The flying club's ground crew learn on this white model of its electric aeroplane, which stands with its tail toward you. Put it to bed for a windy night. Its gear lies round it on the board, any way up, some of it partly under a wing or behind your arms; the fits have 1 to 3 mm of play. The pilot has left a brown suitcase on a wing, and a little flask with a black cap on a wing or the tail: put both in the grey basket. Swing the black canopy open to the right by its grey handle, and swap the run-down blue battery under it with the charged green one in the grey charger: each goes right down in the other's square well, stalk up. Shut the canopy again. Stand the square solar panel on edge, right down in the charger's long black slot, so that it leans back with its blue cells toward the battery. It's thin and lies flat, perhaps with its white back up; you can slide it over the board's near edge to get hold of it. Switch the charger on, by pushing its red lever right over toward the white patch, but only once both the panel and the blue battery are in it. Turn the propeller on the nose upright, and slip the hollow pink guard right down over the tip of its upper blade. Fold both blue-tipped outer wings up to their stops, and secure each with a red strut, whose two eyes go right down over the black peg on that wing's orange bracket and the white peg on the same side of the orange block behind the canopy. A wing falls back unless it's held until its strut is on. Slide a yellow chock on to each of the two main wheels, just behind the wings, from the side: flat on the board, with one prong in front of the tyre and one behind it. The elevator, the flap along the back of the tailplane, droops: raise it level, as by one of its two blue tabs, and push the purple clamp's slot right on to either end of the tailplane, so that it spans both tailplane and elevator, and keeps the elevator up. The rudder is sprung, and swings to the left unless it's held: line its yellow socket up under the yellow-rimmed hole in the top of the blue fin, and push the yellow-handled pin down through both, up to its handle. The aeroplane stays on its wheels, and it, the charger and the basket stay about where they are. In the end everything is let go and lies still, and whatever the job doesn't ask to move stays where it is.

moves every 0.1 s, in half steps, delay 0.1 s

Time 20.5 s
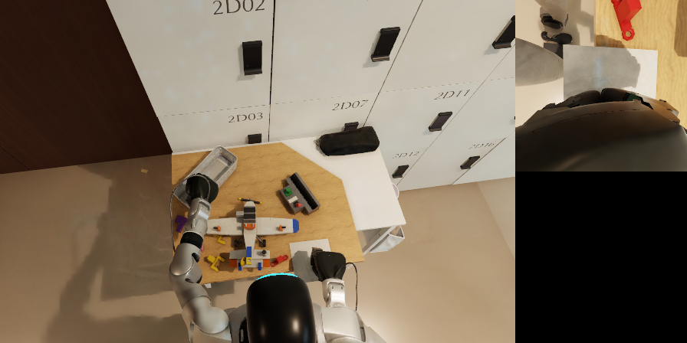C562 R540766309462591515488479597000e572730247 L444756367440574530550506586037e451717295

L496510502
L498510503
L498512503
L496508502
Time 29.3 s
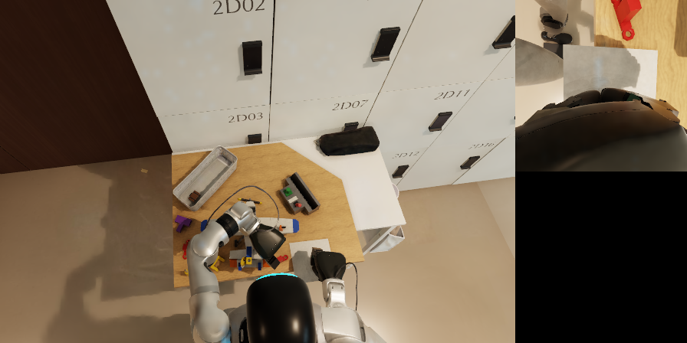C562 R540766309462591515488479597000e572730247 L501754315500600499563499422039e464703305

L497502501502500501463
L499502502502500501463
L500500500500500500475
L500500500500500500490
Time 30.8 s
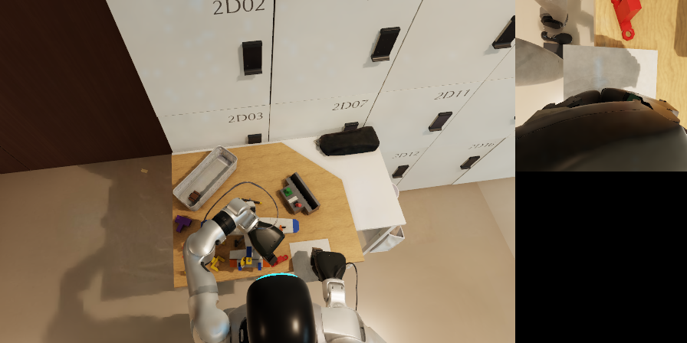C562 R540766309462591515488479597000e572730247 L499749317498600502566503425013e462699304

L467442529513464499491
L465442532514460497491
L465444532516460498491e453460477
L465450535516458498491e457462474
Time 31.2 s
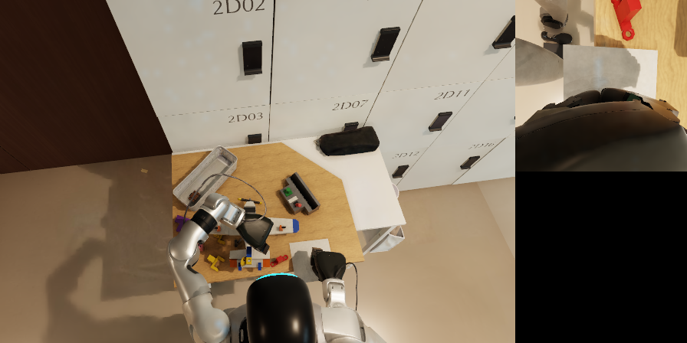C562 R540766309462591515488479597000e572730247 L492740322495600509581509442013e453695301

L464460534514458500491
L465470532513458499491
L464470536516458498491
L463476538517456499491
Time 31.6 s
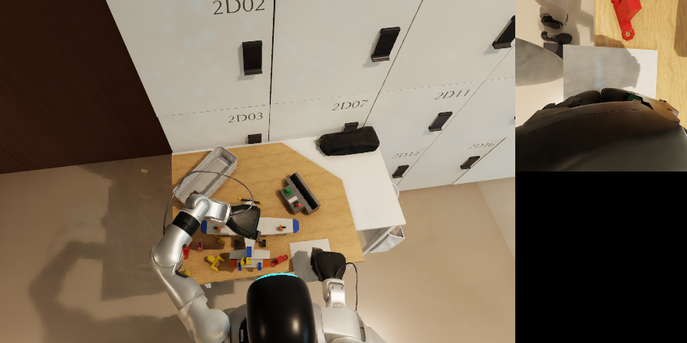C562 R540766309462591515488479597000e572730247 L484735328490598516593515465013e446690297

L462480540517456499491
L461486539517456499491
L461490539517456499491
L459492538517456499491
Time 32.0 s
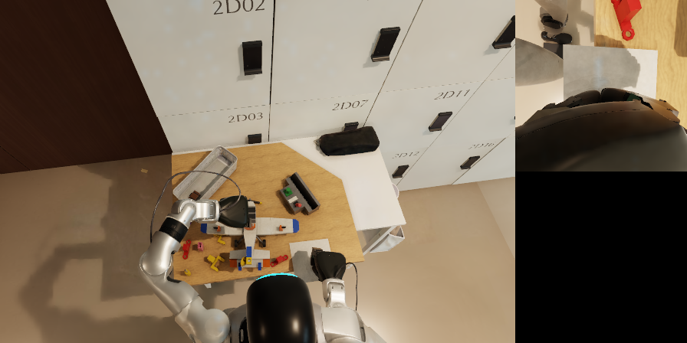C562 R540766309462591515488479597000e572730247 L477732334484596522598518492013e441689292

L461492539517456499491
L459492540519456500491
L458490542519454500491
L458490542519454500491
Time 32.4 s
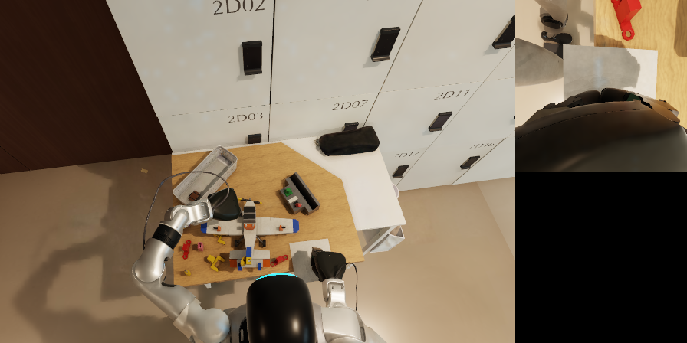C562 R540766309462591515488479597000e572730247 L469733340476594525596520519013e437690289

L456492543519454500491
L456496543519454500491
L454500542521454501491
L453504543521454501491
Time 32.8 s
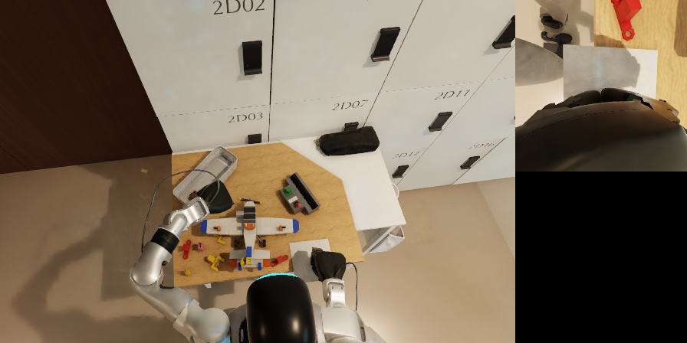C562 R540766309462591515488479597000e572730247 L462734346468591526587518546013e436692287

L453508543522454503491
L452514545522454503491e505536508
L449520546522454503491
L448526547524454504491
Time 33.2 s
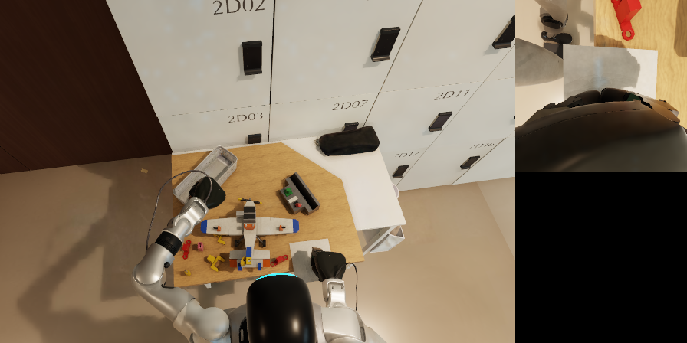C562 R540766309462591515488479597000e572730247 L455739352460588524572514568013e437697288

L446530546523454505491
L445540545523454505491
L445542541520456506491
L455528528516468505491
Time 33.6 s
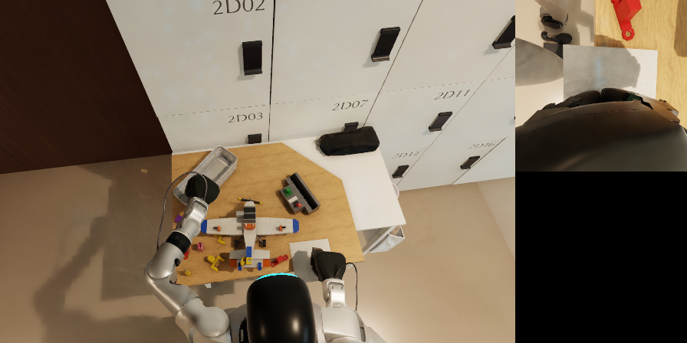C562 R540766309462591515488479597000e572730247 L449747359453586522552507585013e441705292

L460522522513474506491
L466522519511480505491
L475526517509482504491
L472520513508484505491
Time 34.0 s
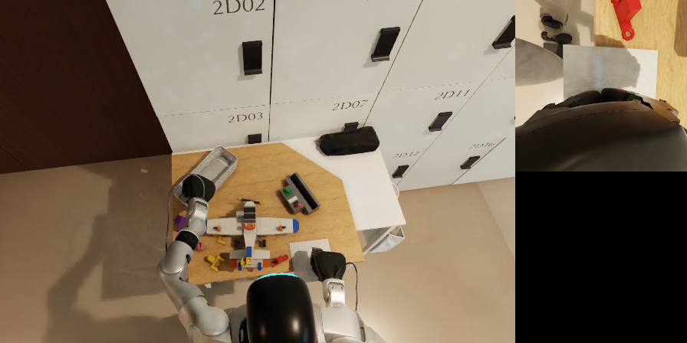C562 R540766309462591515488479597000e572730247 L444754363449584520539502592013e446711294

L477512509507488504491
L484510506505492503491
L489510502
L493512503
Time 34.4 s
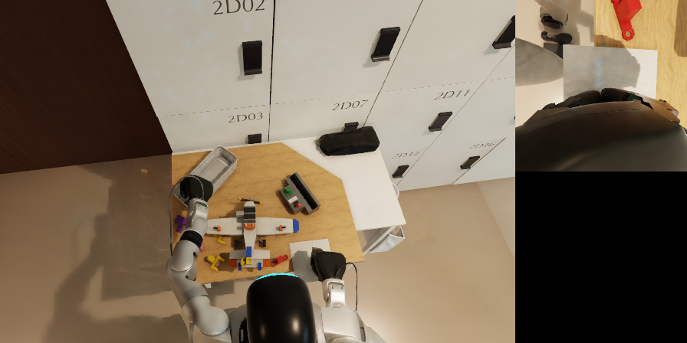C562 R540766309462591515488479597000e572730247 L442757365447582519534500594013e450714296

L493512503
L494512501
L494510501
L494504501
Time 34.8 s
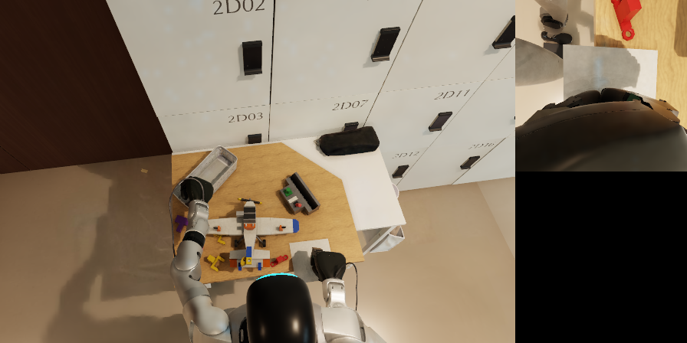C562 R540766309462591515488479597000e572730247 L441759365447582520533499594013e452715296

hold
L494496501
L496496499
L497498501
L496498499
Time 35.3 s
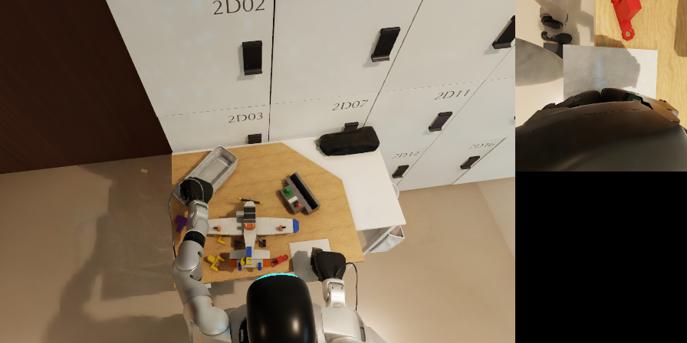C562 R540766309462591515488479597000e572730247 L441760365446582519533499594013e453716297

hold
hold
hold
hold
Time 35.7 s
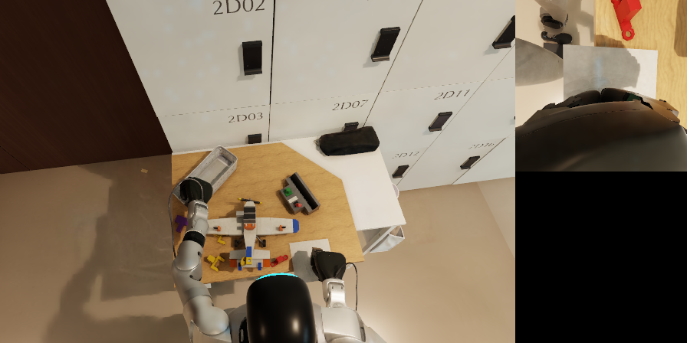C562 R540766309462591515488479597000e572730247 L441760365446582520533499595013e453716297

hold
L500500500500500500514
L500500500499500502514
L500500500500500500511
L500500500500500500507
L502500501500500500506
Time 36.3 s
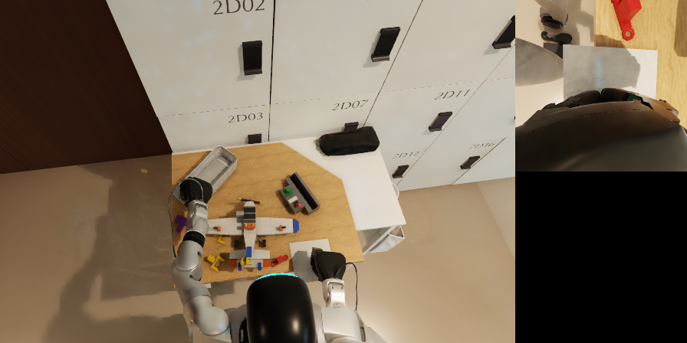C562 R540766309462591515488479597000e572730247 L441760365446582519533499595016e453715297

L502500501500500500505
L502500501500502500505
L506478499499500497500
L508456498499500494500
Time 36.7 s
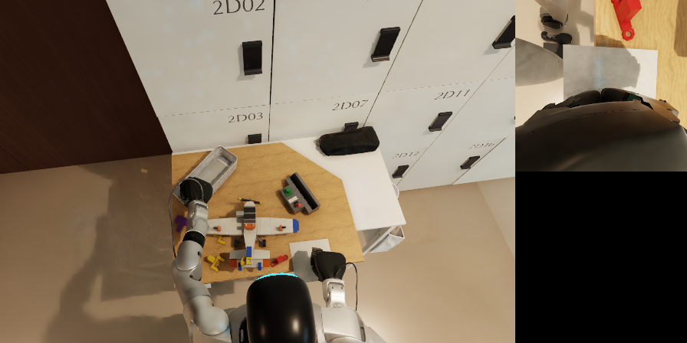C562 R540766309462591515488479597000e572730247 L441760365446582519533499595017e452715296

L523452491499496480515
L543462490496494466515
L553476484495492456513
L552482482494492453510
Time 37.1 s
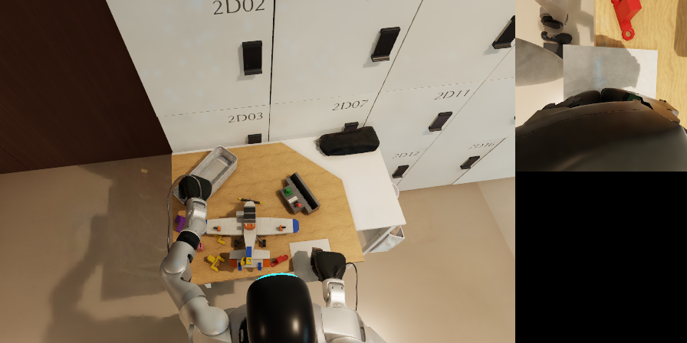C562 R540766309462591515488479597000e572730247 L444754362455588515530499595024e446711294

L550480482497490453507
L548482481494490453506
L550482482494490453505
L548482481494490453505
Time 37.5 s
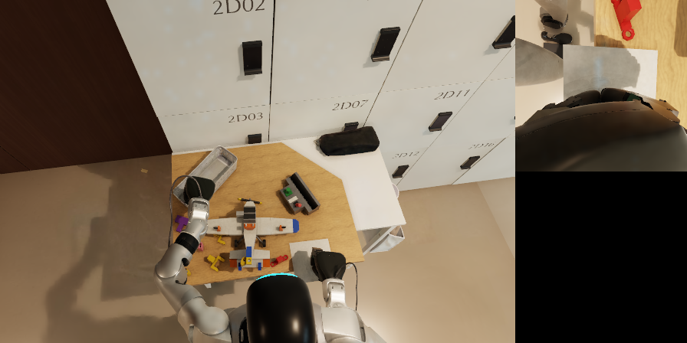C562 R540766309462591515488479597000e572730247 L452751359478597510523496597028e444711292

L547482483496490452505
L547480483496490452505
L547478483496490455500
L547476483496490455500
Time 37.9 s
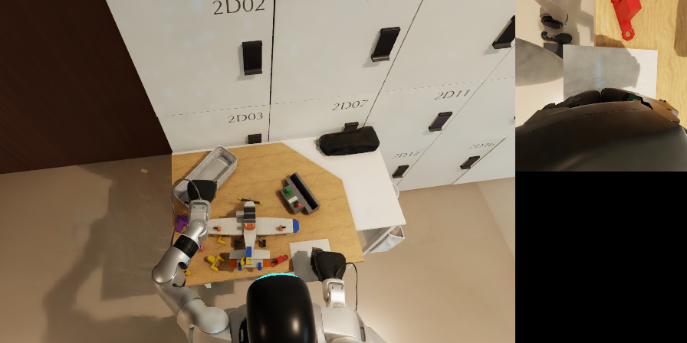C562 R540766309462591515488479597000e572730247 L459750355503600505516495599028e442712290

L547478483496490455500
L547478483494490453500
L548476481494490453500
L550476482497492453500
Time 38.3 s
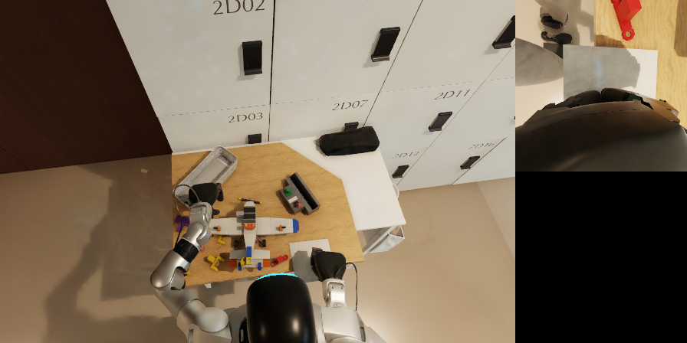C562 R540766309462591515488479597000e572730247 L466748352528596501508496600029e441714288

L534480489499494468500
L532480492500494471500
L529482492500494474500
L531484489500496471500
